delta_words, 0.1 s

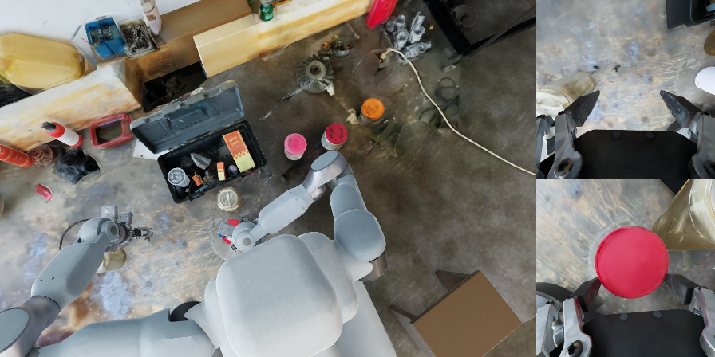R -126 1361 49, -19 98 7, 36 0 93, 96. L -487 1244 38, 1 100 1, 99 -1 16, 100. Camera 1476, 0 98 20, 100 0 0

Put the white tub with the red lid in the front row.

R left 39 up 2 near 12 tipaway 0 close 25 L left 34 down 1 near 15 ccw 1 open 1
